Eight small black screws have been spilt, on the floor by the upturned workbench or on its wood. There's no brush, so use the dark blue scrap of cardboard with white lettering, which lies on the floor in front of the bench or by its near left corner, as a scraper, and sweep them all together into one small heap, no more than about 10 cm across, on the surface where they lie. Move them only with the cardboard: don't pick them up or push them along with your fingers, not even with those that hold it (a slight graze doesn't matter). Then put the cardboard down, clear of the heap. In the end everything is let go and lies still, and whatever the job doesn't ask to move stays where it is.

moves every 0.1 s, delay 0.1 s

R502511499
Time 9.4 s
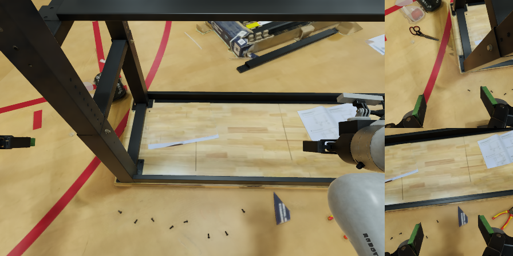C558 R585636321501588548600500497087e569595172 L372637328503587548600499496087e419585186

R503521497
R507540494497500500500
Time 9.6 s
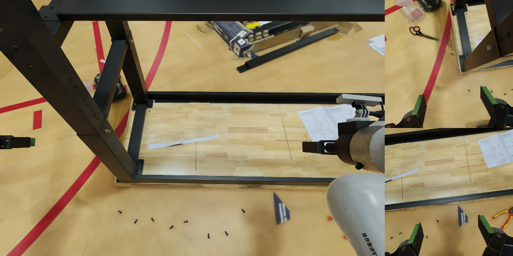C558 R586640321501588547600500497087e568595171 L372637328503587548600499496087e419585186

R509551492494501500500
R511559492491501500500
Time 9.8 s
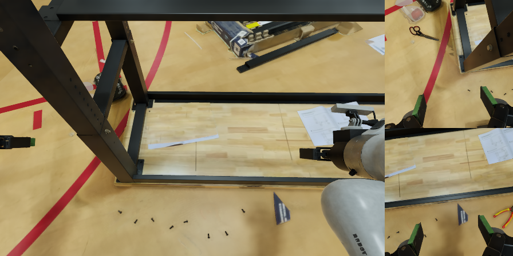C558 R587650319501590543600500497087e568594172 L372637328503587548600499496087e419585186

R512560493489501500500
R512561492487501500500
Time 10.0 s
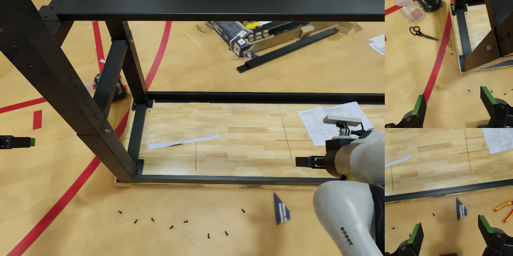C558 R589663317501593536600500496087e567590177 L372637328503587548600499496087e419585186

R512560493487501500500
R511561492487502500500
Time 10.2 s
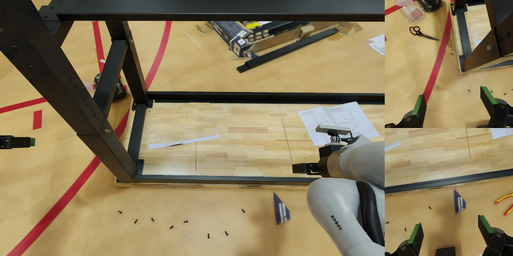C558 R591676315501597526600500495087e568583185 L372637328503587548600499496087e419585186

R512560491487502500500
R512561491488501500500
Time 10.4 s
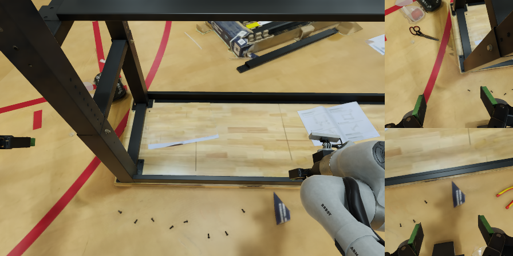C558 R594689312501599516600500493087e569576196 L372637328503587548600499496087e419585186

R511560491489501501500
R511561490491501501500
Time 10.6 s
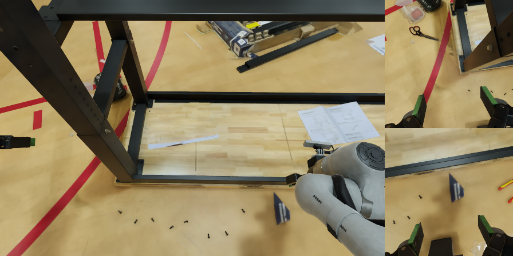C558 R596702310500600508600500492087e571570211 L372637328503587548600499496087e419585186

R511560490492501500500
R510560490496500500500
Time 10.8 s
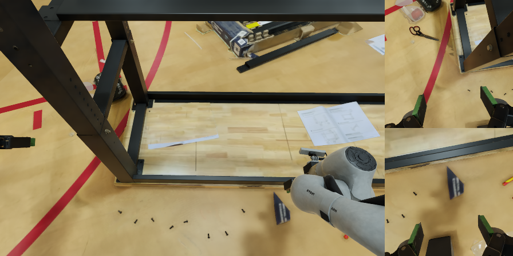C558 R598714307500600501600500491087e574567228 L372637328503587548600499496087e419585186

R509561490
R509561489
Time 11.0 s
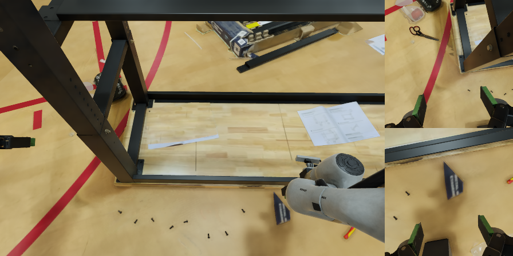C558 R600727305500600500600500492087e577568245 L372637328503587548600499496087e419585186

R508562489
R507565489e546546587
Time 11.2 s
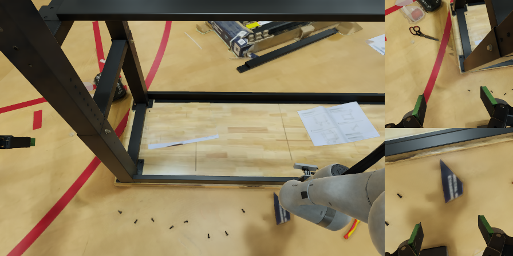C558 R601735303500600501600500492087e579572260 L372637328503587548600499496087e419585186

R509578482e574564586
R506582481e584577577
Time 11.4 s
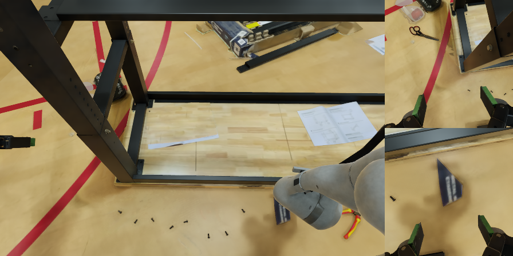C558 R604748299501600499600499492087e589581274 L372637328503587548600499496087e419585186

R502573488e573579555
R504545496
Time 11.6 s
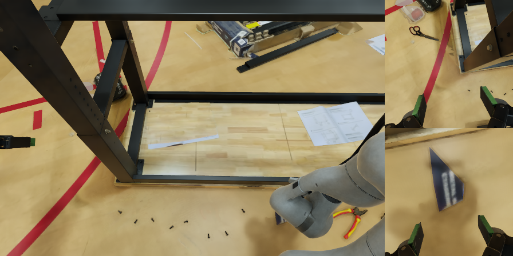C558 R604765296499600500600501492087e604596286 L372637328503587548600499496087e419585186

R504523499
R500507500
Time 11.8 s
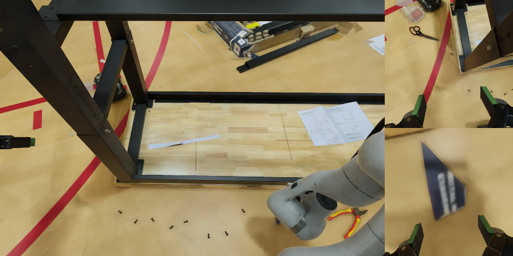C558 R605770296500600501600500492087e610604289 L372637328503587548600499496087e419585186

R500504499
hold
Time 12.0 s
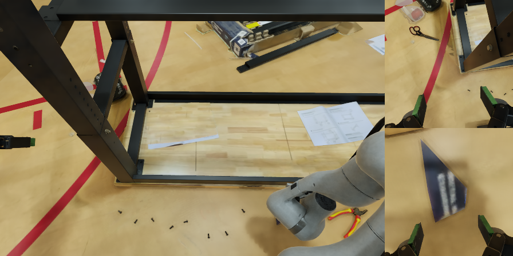C558 R605771295500600500600500492087e610605290 L372637328503587548600499496087e419585186

hold
hold
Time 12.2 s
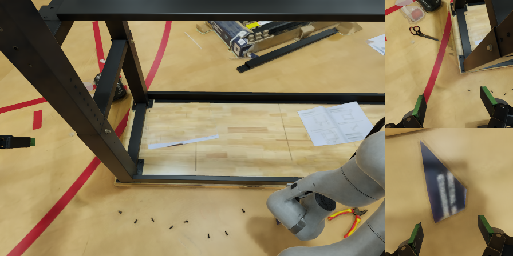C558 R605771295500600501600500492087e610605290 L372637328503587548600499496087e419585186

hold
R500506500
R500513500
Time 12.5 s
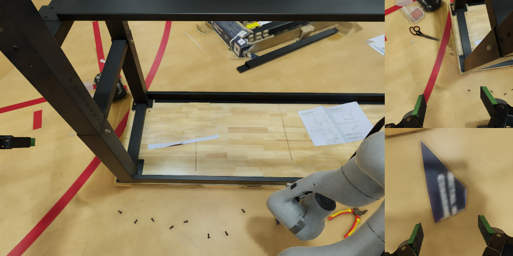C558 R605771295500600501600500492087e611606290 L372637328503587548600499496087e419585186

R500523500
R500528500500499499500
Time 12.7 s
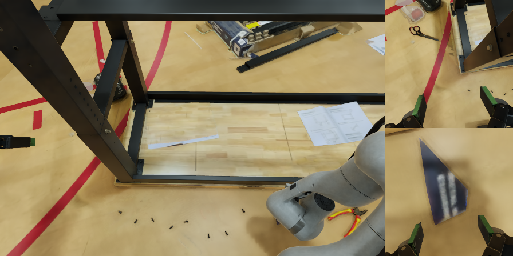C558 R605775295499600500600501492087e612610292 L372637328503587548600499496087e419585186

R501523501
R501517501
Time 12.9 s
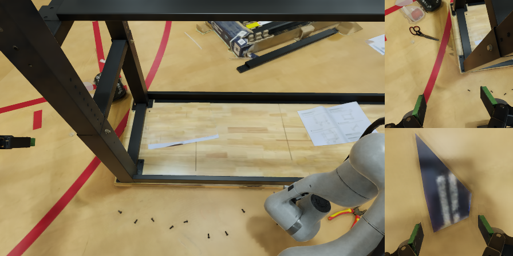C558 R605781295500600500600500492087e613616294 L372637328503587548600499496087e419585186

R501507501
R500502500
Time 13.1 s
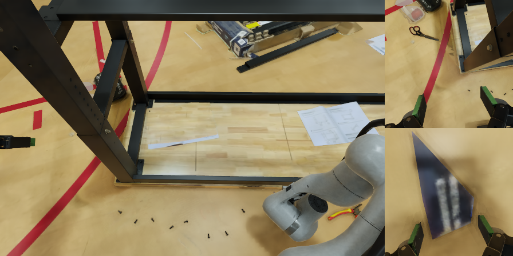C558 R605782295500600500600500493087e614618295 L372637328503587548600499496087e419585186

hold
hold
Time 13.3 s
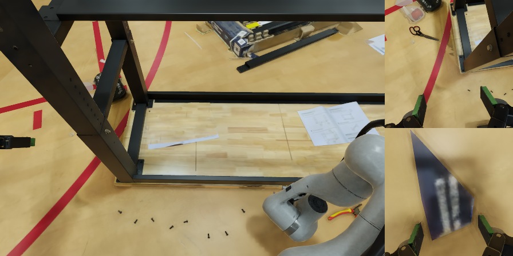C558 R605782295500600500600500493087e614619295 L372637328503587548600499496087e419585186

hold
R500500500500500500467
R500501500500500500467
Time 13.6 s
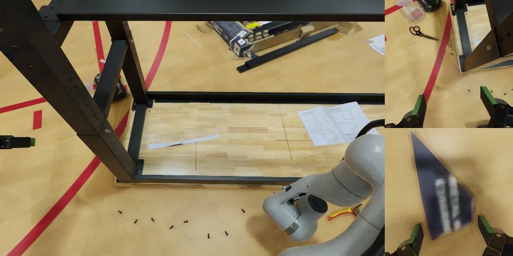C558 R605782295500600500600500493086e614619295 L372637328503587548600499496087e419585186

R500501500500500500469
R500501500500500500478
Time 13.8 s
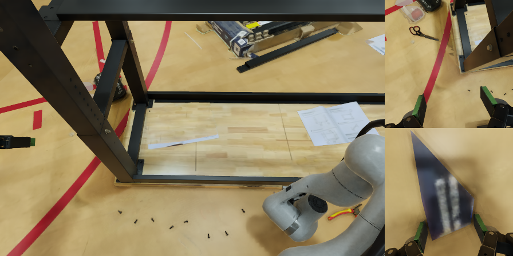C558 R605782295500600500600500493068e614619295 L372637328503587548600499496087e419585186

R500501500500500500487
R500501500500500500487
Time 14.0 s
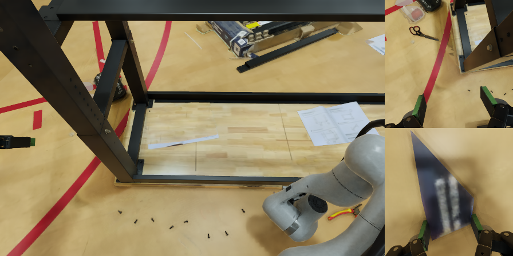C558 R605782295500600500600500493068e614619295 L372637328503587548600499496087e419585186

R500501500500500500487
hold
R496494503500498501490
R491486505499495501490
R487479508499482501490
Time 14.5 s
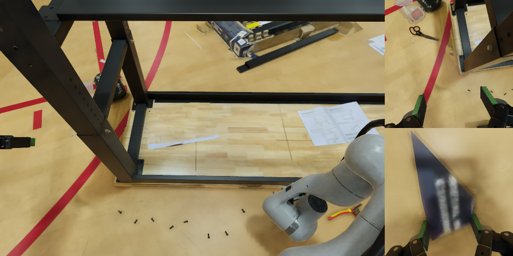C558 R604781296500600500600500495068e613617295 L372637328503587548600499496087e419585186

R486477508498471500490
R486482507497465500490
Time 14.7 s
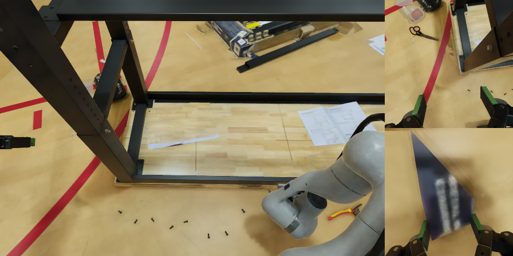C558 R600776299499600499598501518068e606611296 L372637328503587548600499496087e419585186

R487485507497462500490
R488488507497461500490
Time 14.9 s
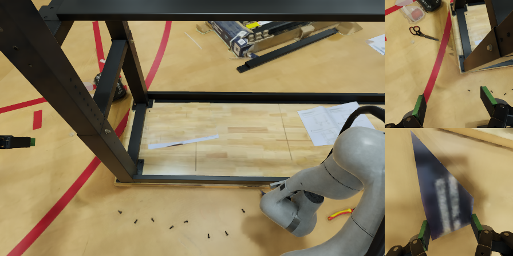C558 R597773301499600497589502545068e599606297 L372637328503587548600499496087e419585186

R489490506497462499490
R490493506498462499490
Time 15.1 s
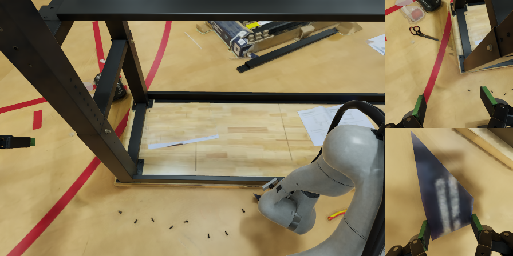C558 R594772302500600495572503569068e591604298 L372637328503587548600499496087e419585186

R490494507498461499490
R491495506498461499490
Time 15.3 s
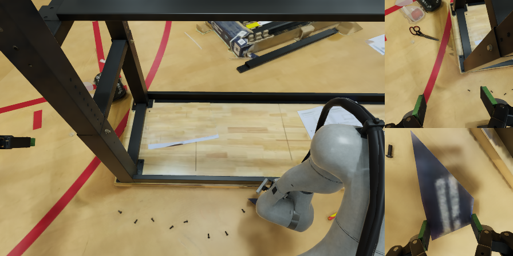C558 R591771304502600495549504587068e585602299 L372637328503587548600499496087e419585186

R492495508498461498490
R490497509498461497490
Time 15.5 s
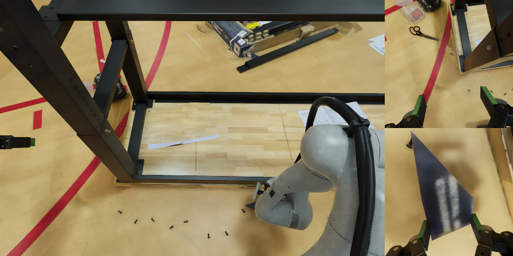C558 R589770306504600494521505598068e579602300 L372637328503587548600499496087e419585186

R490499508498462497490
R489501508499462497490
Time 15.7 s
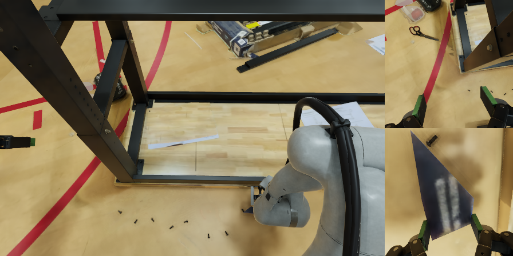C558 R586770307508600495492506599068e572602301 L372637328503587548600499496087e419585186

R490502509499461497490
R490502510500461497490
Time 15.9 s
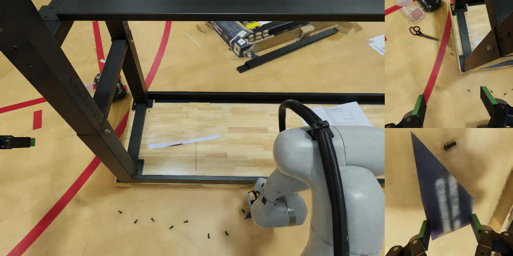C558 R584770309511599497463507593068e564603301 L372637328503587548600499496087e419585186

R488502511500461497490
R488503510501464498490
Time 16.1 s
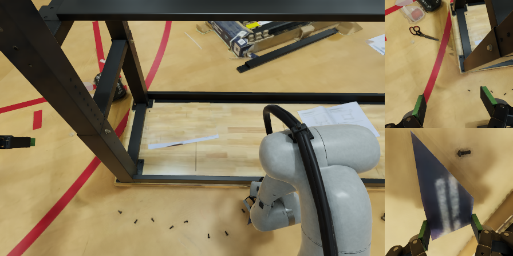C558 R581771312513599500437508577068e557606302 L372637328503587548600499496087e419585186

R489503510501467498490
R490503510501479499490
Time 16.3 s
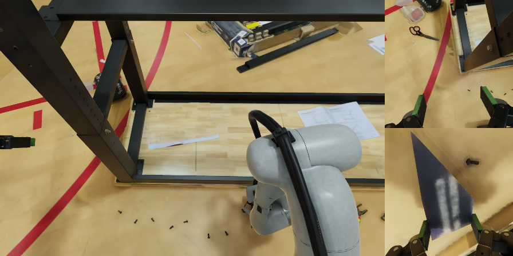C558 R578772314513599504420508559068e552608302 L372637328503587548600499496087e419585186

R490503509500490499490e481507498
R493501506500496500490e489503498
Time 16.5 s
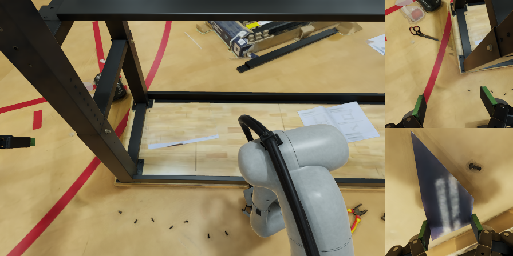C558 R576773315513599506415508552068e548610302 L372637328503587548600499496087e419585186

R499500502
hold
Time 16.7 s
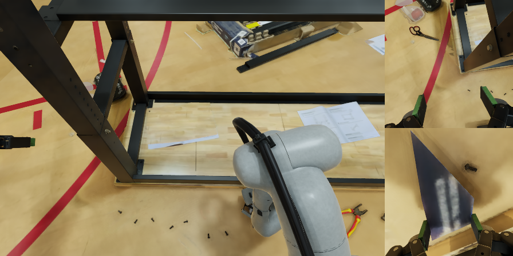C558 R576773316514599506415509551068e547610302 L372637328503587548600499496087e419585186

hold
hold
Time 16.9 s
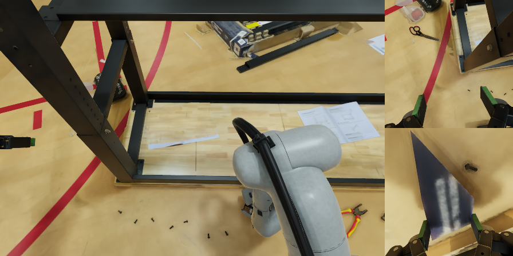C558 R576773316514599506415509552068e547610302 L372637328503587548600499496087e419585186

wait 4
R500504501
R500509501501499499490
R500514502
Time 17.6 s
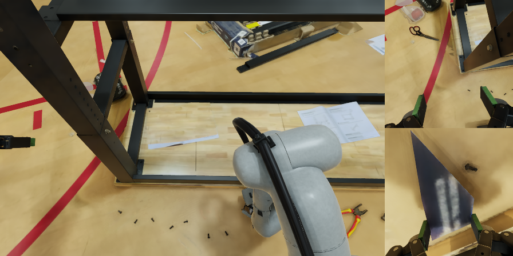C558 R576774316514599506415509551068e546612303 L372637328503587548600499496087e419585186

R499515502
R499511502
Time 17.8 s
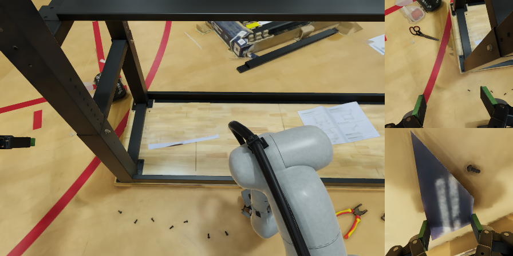C558 R576777316514599507414509551068e544615304 L372637328503587548600499496087e419585186

R500508502
R489505501501496500490
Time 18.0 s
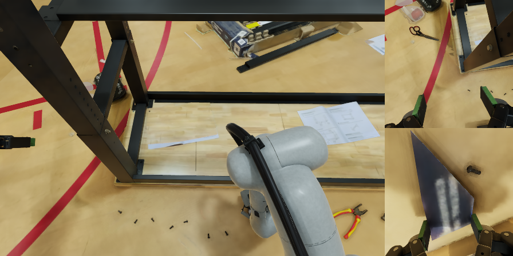C558 R576778316515599507414509551068e544617304 L372637328503587548600499496087e419585186

R478504502501491499490
R466502500502487499490
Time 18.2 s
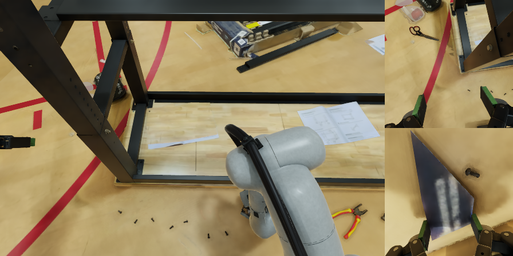C558 R572779317514599508411508545068e540618303 L372637328503587548600499496087e419585186

R461501499502485499490
R462500495501485499490
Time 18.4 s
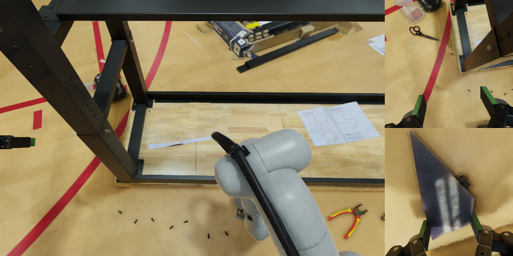C558 R563779317513599511406508534068e532619300 L372637328503587548600499496087e419585186

R465500493500487499490
R466500491500491499490
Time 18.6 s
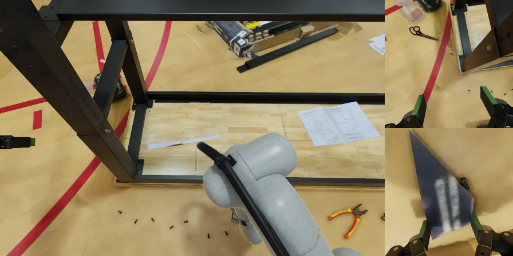C558 R555779315512598513403509525068e526619296 L372637328503587548600499496087e419585186

R468500489501493500490
R470500487501496500490
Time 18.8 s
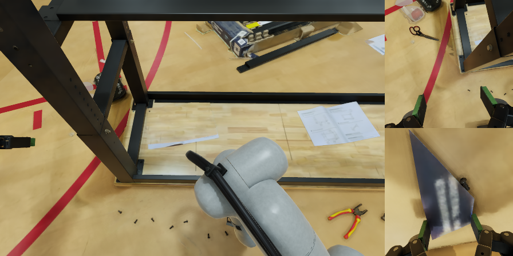C558 R548779313512598514402509519068e521619292 L372637328503587548600499496087e419585186

R472500486e483496482
R474500486500503499490e487494483
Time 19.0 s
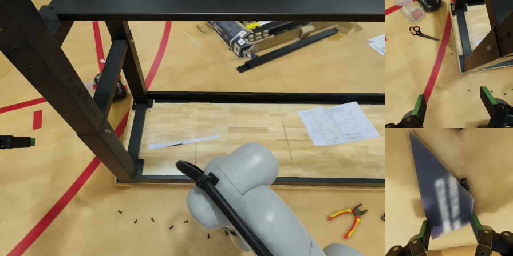C558 R543779310511598515402508518068e517618288 L372637328503587548600499496087e419585186

R476499487500506499490
R478499486501509499490
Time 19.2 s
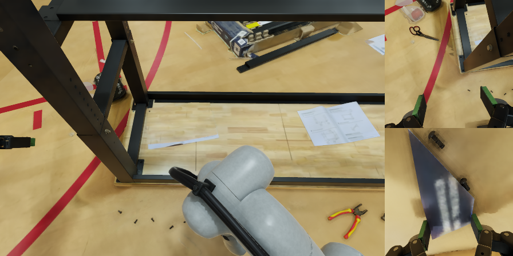C558 R537779308512598514403509522068e514617285 L372637328503587548600499496087e419585186

R479500485502511499490
R480501485503513499490
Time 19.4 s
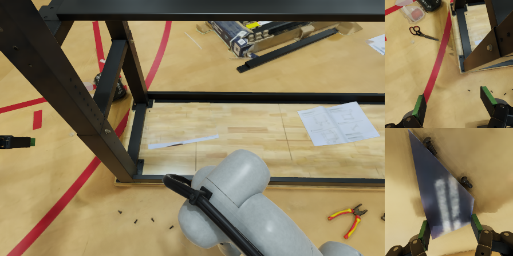C558 R533779305514598514405509530068e511616280 L372637328503587548600499496087e419585186

R481500487503516499490
R481500489503517498490
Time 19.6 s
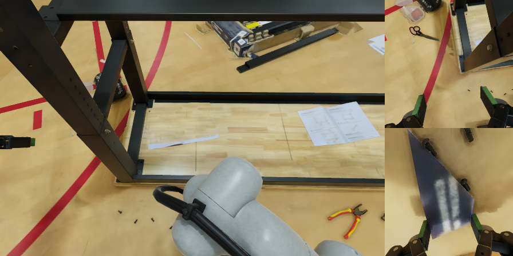C558 R529779302516598515409508541067e508616275 L372637328503587548600499496087e419585186

R480500490503517498490
R479500491503516498490
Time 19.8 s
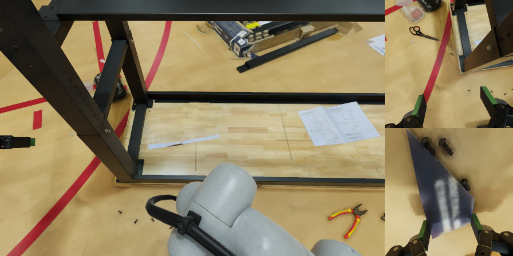C558 R525779300519597515415509552067e505615270 L372637328503587548600499496087e419585186

R479500491503516497490
R478500494503516497490
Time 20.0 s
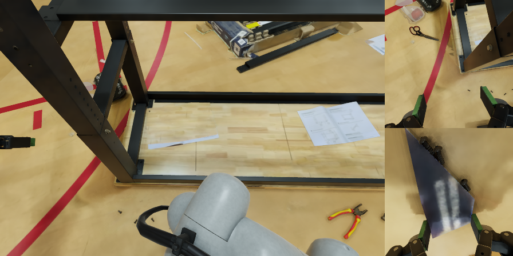C558 R522779298522596514422509562067e502614264 L372637328503587548600499496087e419585186

R475500496503515497490
R476500498503513496490
